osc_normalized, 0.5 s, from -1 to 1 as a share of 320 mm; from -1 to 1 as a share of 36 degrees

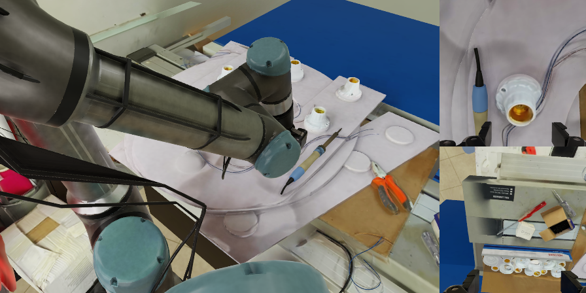R 376 -332 476, 50 -1 -87, -2 100 -3, 88. L 456 279 171, 34 1 -94, -1 100 0, 68. Camera -121 -10 768, 55 46 -70, 64 -77 0

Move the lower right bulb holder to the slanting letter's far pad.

[0.000, 0.000, 0.000, 0.000, 0.000, 0.000, -1.00, 0.002, -0.001, -0.024, 0.000, 0.000, 0.000, -0.54]
